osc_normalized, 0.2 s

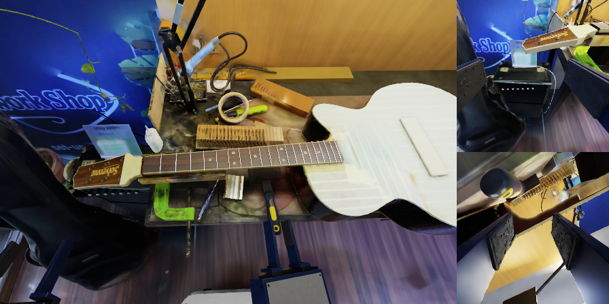R 417 -62 61, 100 7 -1, -5 88 46, 42. L 385 396 110, 92 1 -38, 1 -100 0, 86. Camera 365 56 535, 45 -3 -89, -3 -100 2

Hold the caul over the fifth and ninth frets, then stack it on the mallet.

[-0.016, 0.068, 0.039, 0.650, 0.066, -0.017, 0.02, 0.000, 0.000, 0.000, 0.000, 0.000, 0.000, -1.00]
